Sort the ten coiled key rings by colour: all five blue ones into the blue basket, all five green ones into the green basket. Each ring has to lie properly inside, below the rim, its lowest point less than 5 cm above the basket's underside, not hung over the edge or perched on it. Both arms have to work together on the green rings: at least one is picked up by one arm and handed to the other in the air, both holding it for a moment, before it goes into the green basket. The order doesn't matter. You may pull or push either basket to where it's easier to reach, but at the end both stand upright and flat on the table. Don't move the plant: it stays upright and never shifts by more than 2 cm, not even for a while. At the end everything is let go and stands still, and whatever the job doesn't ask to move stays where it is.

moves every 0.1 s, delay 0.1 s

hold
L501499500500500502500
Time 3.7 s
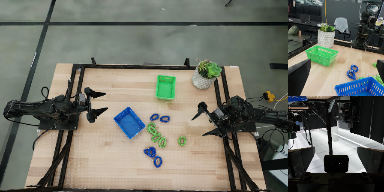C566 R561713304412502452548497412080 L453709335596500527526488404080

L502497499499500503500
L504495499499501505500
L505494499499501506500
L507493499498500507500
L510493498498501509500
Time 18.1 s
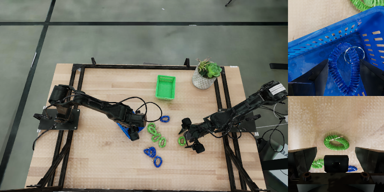C566 R552756297448583480538502407072 L486753315522597509532501405036

R501503501 L499504500
R501503500 L500504499
R500503500 L499505500
R500503500 L500505500
R500503501 L499503500
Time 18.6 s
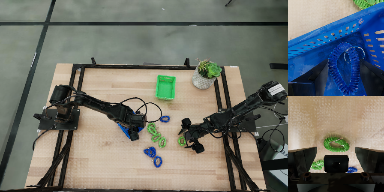C566 R553757297448583480538502407072 L486755315522597509532501405036

R501504500
R501504500
R501504500
R500504500
R500504500
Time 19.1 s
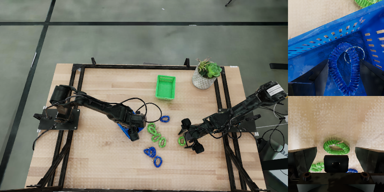C566 R553759297448583480538502407072 L486755315522597509532501405036

R500504500
R501504501
R501504501
R500500500
R500500500
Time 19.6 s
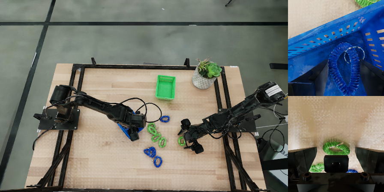C566 R552760297447582480538501407072 L486755315522597509532501405036

hold
hold
R500500500500500500460 L501499500500500500514
R500500501500500500460 L501499500500500500509
R500501501500500500460 L500500500500500500508
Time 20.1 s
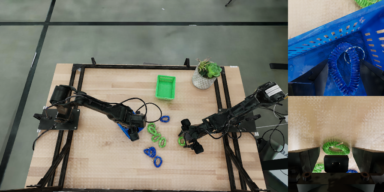C566 R552760297448583480538501407055 L486755315522597509532501405040

R501500500500500500460
R501500500500500500460
R501500500500500500460 L501499500
R499485502 L500486500
R499471505 L500474500
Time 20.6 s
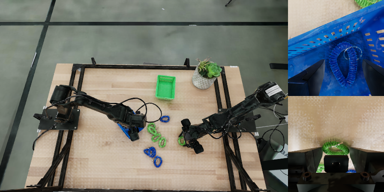C566 R552758297447582480537502407049 L486754315522597509532501405045

R494463517 L504466498
R492464529 L506466496
R489462534 L512466493500500500517
R490462534 L515466491500500500517
R494476520 L510480494500500500511
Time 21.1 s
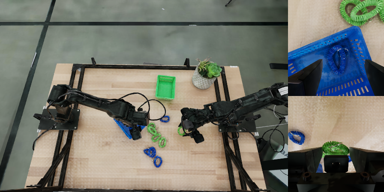C566 R549742309448583480537501407049 L490739313522597509532502405055

R498491506 L503493498
hold
hold
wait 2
R495498506501502500490
R483497522502508498490
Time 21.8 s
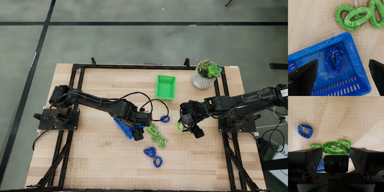C566 R548738312448583479538501407049 L491735312522597509532502405061

R468493545504516497490
R459493569505523495490
R459496588506527494490
R466501602506528493490
R477506606505527493490
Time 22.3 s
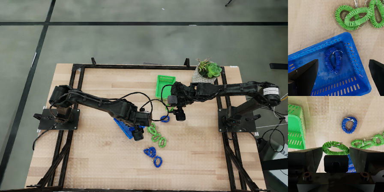C566 R531736348453588507499507400049 L491735312522597509532502405061

R490511600503525493490
R499511581502520494490
R503509551501512496490
R501503521501505498490
R500500504
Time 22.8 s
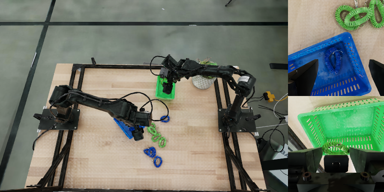C566 R530741381465591522472512405049 L491735312522597509532502405061

hold
hold
hold
L509503503500500498500
L533510510501500494500
L561521519503500489500
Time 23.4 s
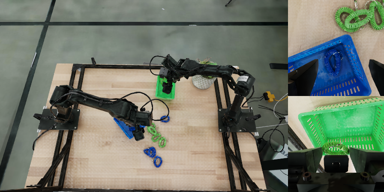C566 R529741381466591522472512405049 L496737313525596509532501405061

L577530528505500486500
L576534533505500485500
L563530533505500487500
L540520523504500491500
L517508510502500496500
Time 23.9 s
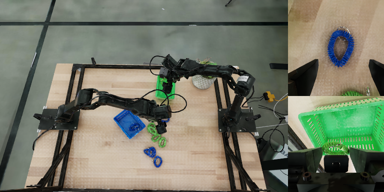C566 R529741381466591522472512405049 L528753327545588516532501405061

L504502501
hold
hold
hold
R500505500 L501502500500500500489
R500511500 L502504500500500500489
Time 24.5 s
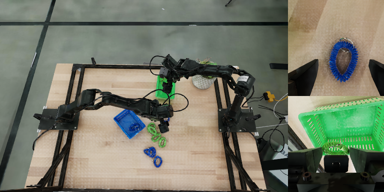C566 R529741381465591522472512405049 L529754328546587516532501405058

R500514500 L503505500500500500492
R500514500 L503505500
R500513500 L502505500
R500514500 L503505501
R500514500 L502506501
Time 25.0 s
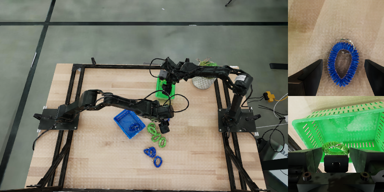C566 R529748381465591522472512405049 L530756328546587516532501405050

R501514499 L502505500
R500513500 L501506500
R500514500 L501506500
R500513500 L500506500
R500512499 L500506500
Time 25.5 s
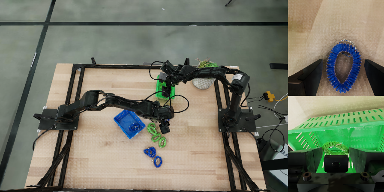C566 R529754381465591522472512405049 L531759328546587516532501405050

R500507499500500500514 L500504500500500501460
R500503500499500500509 L499502500500500500460
R501501500499500500508 L499502500500500500460
L499502500500500501460
R500488499 L496488499500500501460
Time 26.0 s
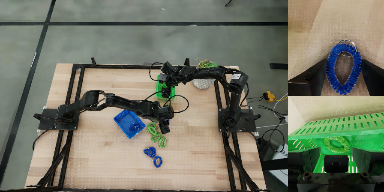C566 R530756381466591522472512405058 L531759328546587517533501405041

R500473499 L493473499
R499465496 L481465496
R499466491 L472461494
R498467486 L465465492
R497466482 L465464492
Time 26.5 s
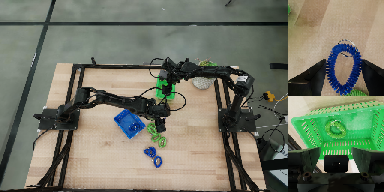C566 R529743379465591521472512405058 L523746326545588516532501405041

R498480488 L479478496
R499493496 L493492498
R501501501
hold
hold
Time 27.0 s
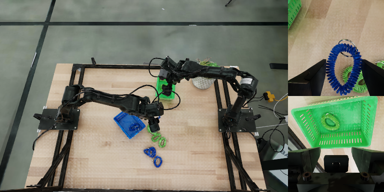C566 R528736375465591521472512405058 L516738325546587517532501405041

hold
L490500500500501503490
L462503498501503510490
L431507496502505518490
L413509496503506522490
L416507497502505520490
L441505499502504514490
